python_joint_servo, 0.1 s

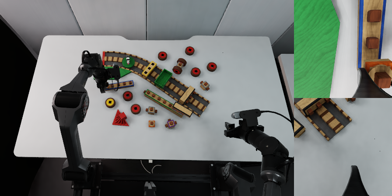R joints -25 48 -25 26 45 -51, 198 -313 171, 56 10 -82, 16 -99 -1, 53. L joints -5 128 -93 -8 58 81, 422 265 48, 0 0 -100, -98 -20 0, 30. Camera -5 37 954, 37 1 -93, 2 -100 0
right.servo_j([-0.443, 0.832, -0.429, 0.452, 0.789, -0.886])
right.gripper.move(0.053)
left.servo_j([-0.084, 2.234, -1.620, -0.144, 1.007, 1.406])
left.gripper.move(0.030)

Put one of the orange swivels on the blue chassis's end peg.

left.servo_j([-0.093, 2.256, -1.639, -0.133, 1.009, 1.392])
left.gripper.move(0.015)
